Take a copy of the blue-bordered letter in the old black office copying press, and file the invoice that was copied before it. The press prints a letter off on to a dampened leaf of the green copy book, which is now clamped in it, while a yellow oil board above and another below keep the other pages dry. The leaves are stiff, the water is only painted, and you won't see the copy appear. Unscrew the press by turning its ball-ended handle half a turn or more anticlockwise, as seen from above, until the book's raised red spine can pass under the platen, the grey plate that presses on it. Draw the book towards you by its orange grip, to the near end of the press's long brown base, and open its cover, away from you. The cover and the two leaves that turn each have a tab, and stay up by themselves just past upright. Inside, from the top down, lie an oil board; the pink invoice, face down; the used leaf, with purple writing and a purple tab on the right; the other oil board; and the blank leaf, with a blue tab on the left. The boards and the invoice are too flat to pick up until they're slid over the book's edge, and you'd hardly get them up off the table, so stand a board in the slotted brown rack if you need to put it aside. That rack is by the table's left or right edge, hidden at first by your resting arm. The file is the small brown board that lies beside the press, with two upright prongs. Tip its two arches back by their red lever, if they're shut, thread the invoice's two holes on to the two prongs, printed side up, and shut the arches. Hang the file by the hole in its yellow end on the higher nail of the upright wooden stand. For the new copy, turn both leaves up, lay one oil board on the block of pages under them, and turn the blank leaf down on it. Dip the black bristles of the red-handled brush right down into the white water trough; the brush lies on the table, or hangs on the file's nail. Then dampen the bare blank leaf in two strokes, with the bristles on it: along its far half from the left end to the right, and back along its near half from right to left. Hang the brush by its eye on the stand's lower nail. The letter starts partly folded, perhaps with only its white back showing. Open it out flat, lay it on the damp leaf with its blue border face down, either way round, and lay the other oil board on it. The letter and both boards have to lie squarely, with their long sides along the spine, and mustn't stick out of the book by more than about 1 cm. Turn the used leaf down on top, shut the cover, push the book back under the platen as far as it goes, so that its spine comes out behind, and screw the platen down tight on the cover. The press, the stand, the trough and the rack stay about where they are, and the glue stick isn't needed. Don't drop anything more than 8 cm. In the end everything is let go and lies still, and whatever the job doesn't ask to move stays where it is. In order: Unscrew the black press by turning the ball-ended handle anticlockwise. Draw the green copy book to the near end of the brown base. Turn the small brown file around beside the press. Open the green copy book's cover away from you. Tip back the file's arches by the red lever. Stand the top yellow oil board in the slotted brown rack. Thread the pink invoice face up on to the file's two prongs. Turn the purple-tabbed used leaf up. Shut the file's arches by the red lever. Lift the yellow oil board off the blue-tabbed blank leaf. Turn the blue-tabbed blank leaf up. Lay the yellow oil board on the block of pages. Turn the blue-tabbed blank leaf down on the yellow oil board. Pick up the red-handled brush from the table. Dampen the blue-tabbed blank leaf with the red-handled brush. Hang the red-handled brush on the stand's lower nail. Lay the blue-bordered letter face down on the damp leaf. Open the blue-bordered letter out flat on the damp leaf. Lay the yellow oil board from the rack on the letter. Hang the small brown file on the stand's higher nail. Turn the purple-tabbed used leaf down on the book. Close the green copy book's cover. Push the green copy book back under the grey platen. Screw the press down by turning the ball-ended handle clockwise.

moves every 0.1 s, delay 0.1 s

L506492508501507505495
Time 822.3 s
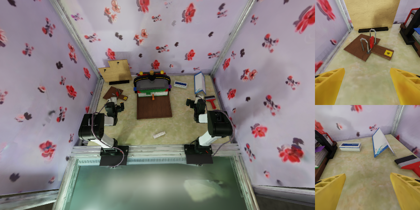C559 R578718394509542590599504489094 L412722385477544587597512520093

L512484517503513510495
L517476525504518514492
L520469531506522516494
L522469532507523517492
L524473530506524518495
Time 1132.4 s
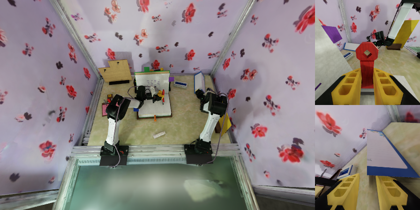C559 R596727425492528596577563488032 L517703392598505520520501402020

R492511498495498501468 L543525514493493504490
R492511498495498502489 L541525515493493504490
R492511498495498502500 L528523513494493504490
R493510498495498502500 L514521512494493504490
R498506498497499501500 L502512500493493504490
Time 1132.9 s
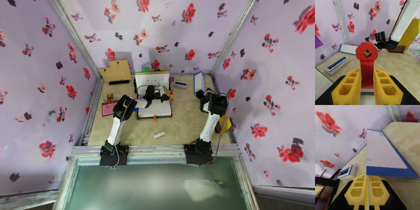C559 R596727425492529595576563488001 L532703393598506520520500402020

R502502499499500500500 L499502488494493504490
R504500499500501500500 L497498483494494504490
R502500499 L498493473496495502490
L501487469499495499490
L502486469501495498490
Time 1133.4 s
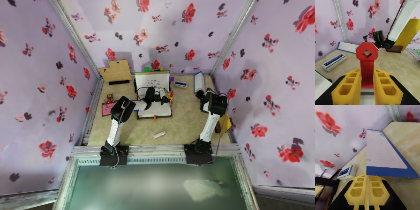C559 R596727425492529595576563488001 L531703385597510521522497402020

L503499475502495498490
L503512482502494498490
L501526486501494499490
L500523493500494499490
L500523498498495500490
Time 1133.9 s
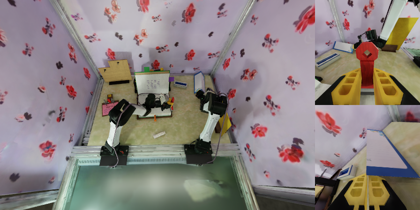C559 R596727425492529595576563488001 L532703374597509522522499403020

L501523501496495501490
L486519503498496501490
L472514503500497501490
L460510503502497501490
L463508504500498502490
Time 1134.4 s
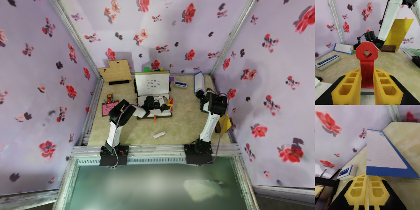C559 R596727425492529595576563487001 L529703372597505522522500402020

L461509503500498503490
L461509499
L459509496
L456509497
L455509497
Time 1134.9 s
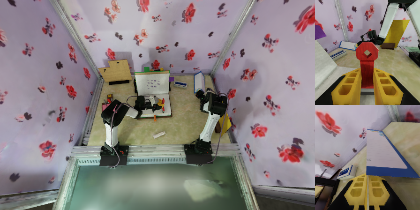C559 R596727425492529595576563487001 L513703372597506524524500403020

L457509496
L457511495499500503490
L458514493497500503490
L458516492495501504490
L457516492495501503490
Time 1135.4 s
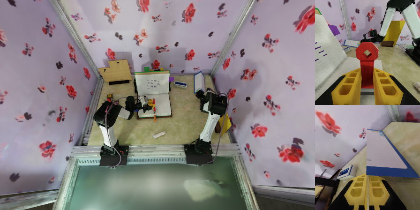C559 R596727425492529595576563487001 L495703372597506525525501403020

L456515492495501503490
L459515491495501502490
L459515490495502502490
L459514490495502502490
L460514490495502502490
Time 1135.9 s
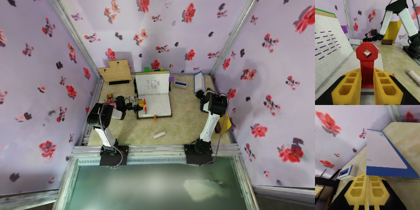C559 R596727425492529595576563487000 L477703371596506526526501403020

L474512492495502501490
L488509493495503501490
L500498495495502501490
L503490499494500501490
L505484502494500501490
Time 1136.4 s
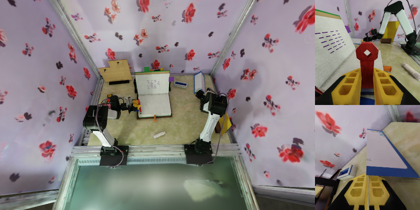C559 R596727425492529595576563487001 L469702370597506525525502403020

L505484505495499501490
L505489506494499501490
L505494505493498501490
L504497505493498501490
L503500506493497501490
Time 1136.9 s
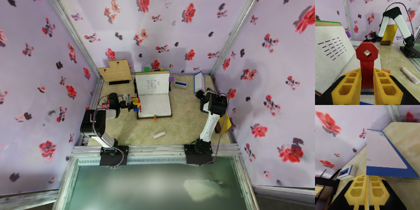C559 R596727425492529595576563487000 L470695370597506524524503403020

L502501507494497501490
L500505506494497501490
L499507505495496501490
L497509504496496501490
L496511502496496501490
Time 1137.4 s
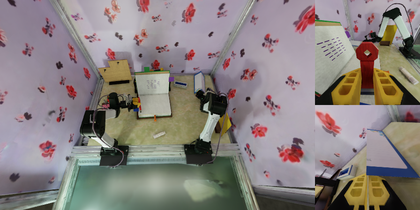C559 R596727425492529595576563487000 L470695369597506524524501403020

L496511502496496501490
L497511501496496501490
L497509503497496501490
L498508503497497501490
L498507504497497501490
L498507504497497501490
L498507504497497501490
L498507504497497501490
L498507504497497501490
L498507504497497501490
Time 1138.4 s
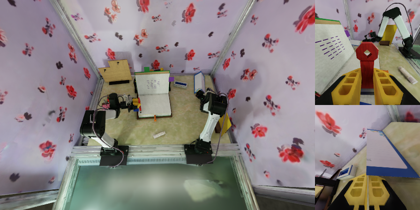C559 R596727425492529595576563487000 L470696369597507524524500403020

L498507503497497501490
L498507502497498501490
L498506501497498501490
L499506500497499501490
L499505500
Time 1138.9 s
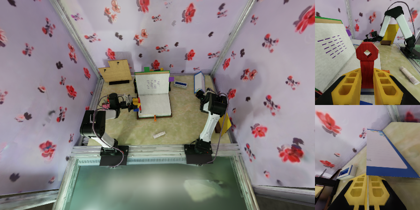C559 R596727425492529595576563487000 L470696370596508526526500404020

L499505500
L499504500
L499503500
L499503500
L499503500
L499503500
L499503500
L499503500
L499502500
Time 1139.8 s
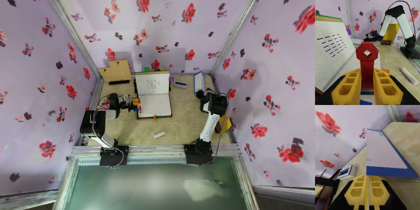C559 R596727425492529595576563487001 L470697370596508527527499404020

L500502500
hold
hold
hold
R500494500 L486495497500494499490
R500487500 L472490494501488499490
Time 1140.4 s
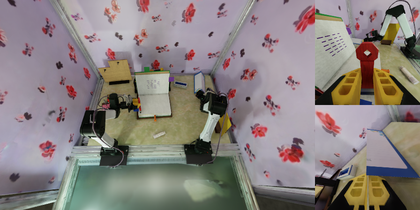C559 R596727425492529595576563487000 L469697370596509527527498404020

R500483500 L466486492502486498490
R500477500 L466484503503484499490
R500471501 L468488515502482499490
R501473501 L474493518501484500490
R497475494504497495500 L475496523501484500490
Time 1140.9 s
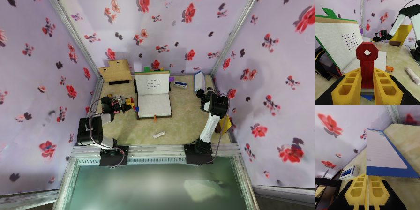C559 R596723424492530595576563487001 L456695371588509546547498412020

R493478487506495491500 L474496529502484500490
R490479482508493488500 L471497534502483500490
R489471485512492485500 L469499540502483500490
R488461490516490483500 L469496544503483501490
R487454492519489483500 L468494545505483501490
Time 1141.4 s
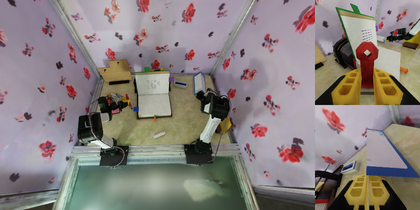C559 R594722418491531595581558488001 L445698380577512563564494423020

R489457496517490485500 L475492536505486501490
R489458495517491486500 L474494535505486501490
R488458495517491485500 L472495536505486501490
R485456492518490484500 L467496541505484501490
R487459495517491486500 L472494534505486501490
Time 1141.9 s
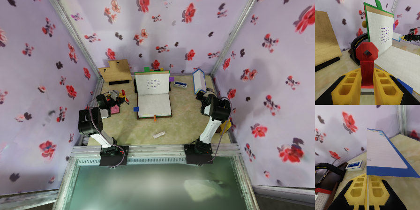C559 R590714414487523597588547501001 L436702393564515575576495436020

R486458495518490486500 L472494533506486501490
R484459495518490486500 L470494535506486501490
R482457492518490485500 L464497539506484501490
R484460494517491487500 L469494532506486501490
R483459494517491486500 L469493531506485501490
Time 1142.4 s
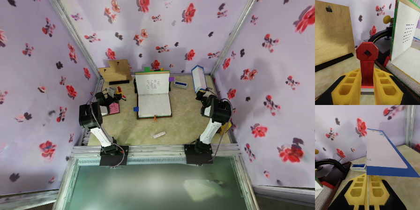C559 R587707411483513598593536512001 L425706404550518585586495450020

R482459493518490485500 L467493532507484501490
R479459491518490484500 L461494537507483501490
R482463493516491487500 L467493530507486501490
R479462493517490486500 L466491529507485501490
R477462491517490485500 L465490531508483501490
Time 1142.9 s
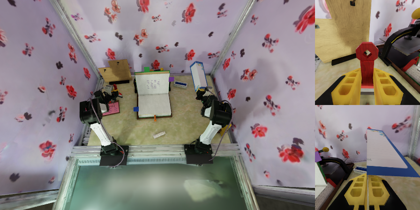C559 R584699409478504597595522521001 L414710413534520592594496466020

R474461489518489484500 L461491535508482502490
R473459488519489483500 L457492537509480501490
R473460488520488483500 L456491537509479501490
R473463488519489483500 L459490536509479501490
R472465487519489483500 L463490538510479501490
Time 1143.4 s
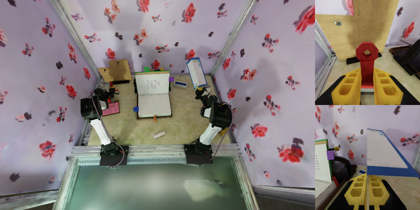C559 R578691406469495595595505531001 L401714424515520597599498485020

R471465486519489483500 L465492541510478501490
R472466486519489483500 L469494541510479501490
R470467484520488481500 L479491528510485500490
R467467483522487479500 L492487517509491500490
R463469481523487478500 L499485510509496500490
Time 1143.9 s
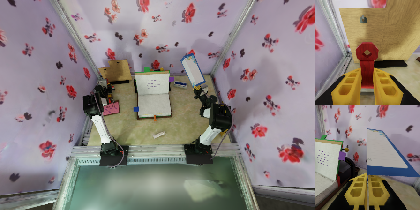C559 R571684403460488591591486539001 L388717435493518598600501507020

R462471480524486477500 L501483510509497500490
R462475480524486477500 L502483510509498500490
R463478480524487476500 L503483510509499500490
R462482480523487476500 L504483510509500500490
R462484480524487476500 L504483510509500500490
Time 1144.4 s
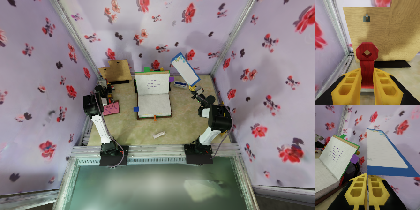C559 R559679398443482580578458545001 L387717435489519598599500511020

R463489482524487477500 L504483510509500500490
R464495483523487477500 L504483510509500500490
R465499485523486477500 L504483510509500500490
R465503487523486477500 L504483510509500500490
R466509490522486478500 L504484508509500501490
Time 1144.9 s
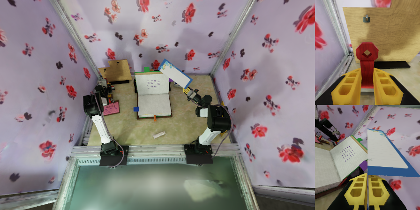C559 R546679391426482565554427542001 L387717436489518598599500511020

R466515494521486479500 L503486506507500501490
R466525497519487479500 L500490503505499501490
R467530499518487479500 L499492502504499501490
R467535500518487479500 L498492502504499501490
R468538502518486480500 L499493501503500501490
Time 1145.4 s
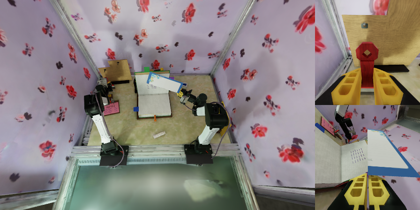C559 R534686389414488550528408528001 L388715438489514598599499511020

R477530502513489485500 L499494501503500501490
R478532503512490486500 L499494501503500501490
R478531503512490487500 L499494501503500501490
R477532504511490488500 L499494501503500501490
R480531503509490489500 L499494501503500501490
